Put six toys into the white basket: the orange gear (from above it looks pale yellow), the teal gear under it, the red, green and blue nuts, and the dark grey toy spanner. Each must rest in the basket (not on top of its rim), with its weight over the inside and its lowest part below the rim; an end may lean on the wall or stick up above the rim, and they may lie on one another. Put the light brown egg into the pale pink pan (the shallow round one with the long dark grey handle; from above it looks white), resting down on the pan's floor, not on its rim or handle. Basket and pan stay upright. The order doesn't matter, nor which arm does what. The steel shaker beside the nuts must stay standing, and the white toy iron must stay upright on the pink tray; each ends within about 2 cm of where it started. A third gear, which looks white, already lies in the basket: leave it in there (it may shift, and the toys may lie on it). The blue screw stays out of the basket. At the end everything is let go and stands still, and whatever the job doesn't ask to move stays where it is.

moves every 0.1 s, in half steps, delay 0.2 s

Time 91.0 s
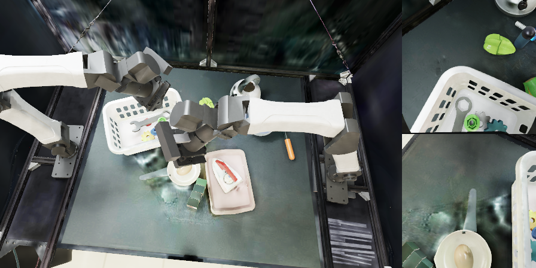C565 R489666308442580485463491593056 L467671357540583539570500429045

R493542496494500491500 L509506498
R496514497 L508506500
R496494499 L508506500
R496492499 L507506497
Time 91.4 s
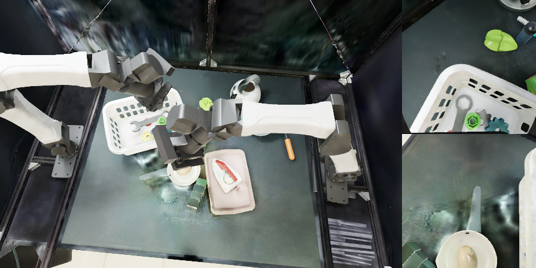C565 R489672307446582483462495592056 L467672357538584538570501429045

R496494499 L504502499
R496492499
R496494501
R495494503
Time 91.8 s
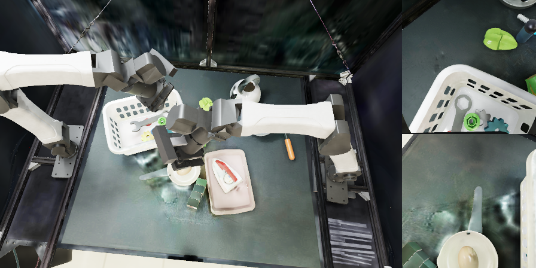C565 R489672307446582482462495592056 L468672357537585538570501428045

R497496504
hold
hold
hold
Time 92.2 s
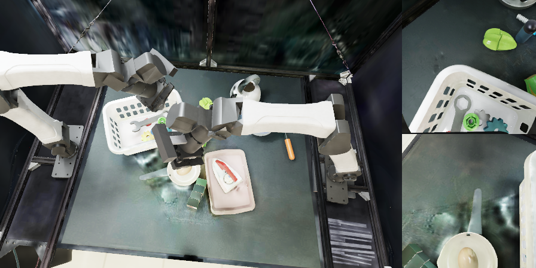C565 R488671307445582481462496593056 L468672357537585537570501428045

hold
hold
hold
hold
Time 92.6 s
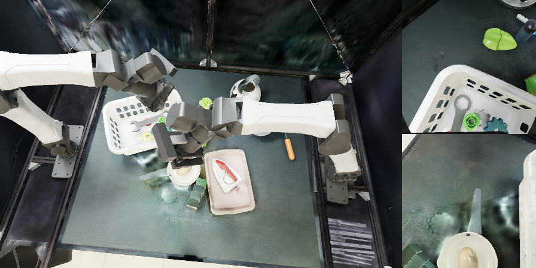C565 R488671307445582481463496593056 L468672357537585537570501428045

hold
hold
hold
hold
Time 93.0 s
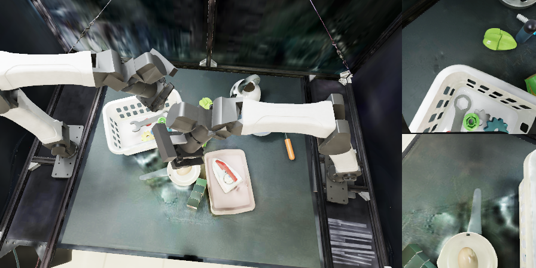C565 R488671307445582481463496593056 L468672357537585537570501428045

hold
hold
hold
hold
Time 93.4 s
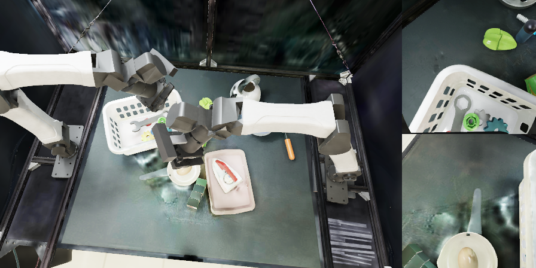C565 R488671307445582481463496593056 L468672357537585537570501428045

done
